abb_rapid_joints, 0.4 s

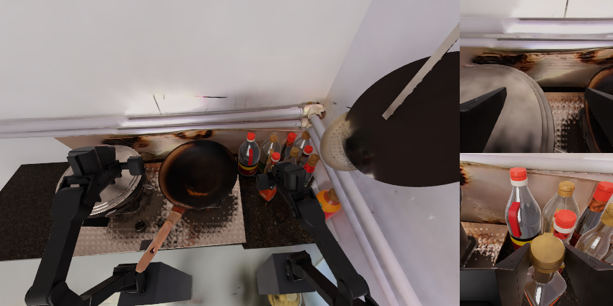R joints 12 56 49 -21 5 2, 331 -257 259, 89 10 -45, 11 -99 0, 30. L joints -1 68 81 -42 -1 0, 357 307 358, 87 0 -49, 0 -100 0, 86. Camera -60 -62 885, 62 -3 -79, -6 -100 -2
T_ROB_R: MoveAbsJ [11.7,55.7,49.2,-20.7,4.6,2.1], vmax, fine, tool0;
T_ROB_R: g_MoveTo 29.6;
T_ROB_L: MoveAbsJ [-0.7,68.1,80.6,-41.8,-0.7,-0.2], vmax, fine, tool0;
T_ROB_L: g_MoveTo 86.0;

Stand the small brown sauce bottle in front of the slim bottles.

T_ROB_R: MoveAbsJ [10.5,53.1,48.4,-22.1,9.6,4.3], vmax, fine, tool0;
T_ROB_R: g_MoveTo 0.0;
